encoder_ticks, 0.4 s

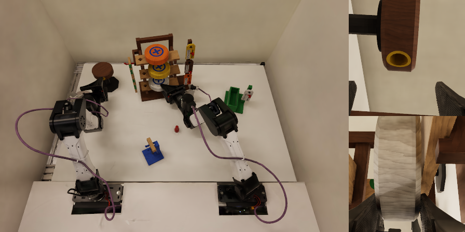R joints 31 142 73 70 2 90, 514 39 94, 87 49 2, 1 1 -100, 34. L joints 8 123 44 75 -2 -91, 515 353 117, 98 18 -5, 5 2 100, 71. Camera -166 -8 964, 50 -1 -86, 0 -100 1
2401,3666,2882,2845,2069,3071,34,2144,3447,2552,2904,2022,1018,71

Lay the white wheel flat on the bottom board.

2399,3663,2882,2840,2063,3067,72,2144,3447,2552,2904,2022,1018,72
